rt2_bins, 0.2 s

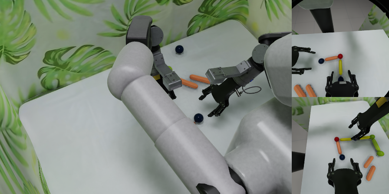R 307 -61 96, 14 60 -79, 98 -22 1, 63. L 387 69 97, -45 6 -89, 13 99 0, 63. Camera -86 427 1063, 46 -29 -84, -53 -85 0

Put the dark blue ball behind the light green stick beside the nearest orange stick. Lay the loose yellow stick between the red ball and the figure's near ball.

1 128 128 128 128 128 128 23 128 128 128 128 128 128 24
